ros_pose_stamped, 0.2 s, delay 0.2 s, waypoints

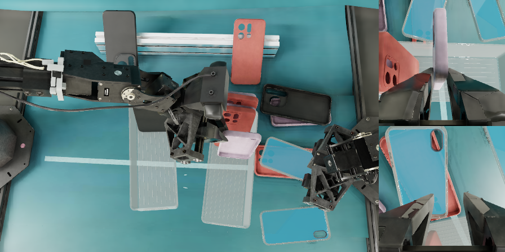R -53 -264 104, 1 4 -100, -94 35 0, 28. L 3 -74 193, -17 -70 -69, -99 10 13, 12. Camera -158 -31 790, 28 3 -96, 4 -100 -2
right_pose: {position: {x: -0.0525, y: -0.2636, z: 0.1036}, orientation: {x: -0.572, y: 0.820, z: 0.014, w: 0.017}}
right_gripper: {position: 0.0284}
left_pose: {position: {x: 0.0034, y: -0.0740, z: 0.1928}, orientation: {x: 0.636, y: -0.665, z: 0.213, w: 0.328}}
left_gripper: {position: 0.0116}

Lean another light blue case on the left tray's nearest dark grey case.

right_pose: {position: {x: -0.0582, y: -0.2736, z: 0.0936}, orientation: {x: -0.575, y: 0.818, z: -0.005, w: -0.001}}
right_gripper: {position: 0.0294}
left_pose: {position: {x: 0.0094, y: -0.0718, z: 0.1648}, orientation: {x: 0.638, y: -0.667, z: 0.207, w: 0.325}}
left_gripper: {position: 0.0000}
